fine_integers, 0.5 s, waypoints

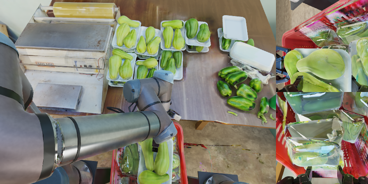R 5 -26 20, 71 -9 -70, 9 100 -3, 53. L 168 -35 53, -71 2 -71, 71 -8 -70, 88. Camera 74 2 752, 44 8 -89, 9 -100 -5
520,-2631,1995,951,23453,-828,5296,16770,-3550,5316,-18444,-16814,7386,8750

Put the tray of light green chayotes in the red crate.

244,-2950,-1016,959,23406,-1087,5155,16453,-3890,2346,-18894,-16738,7560,8742
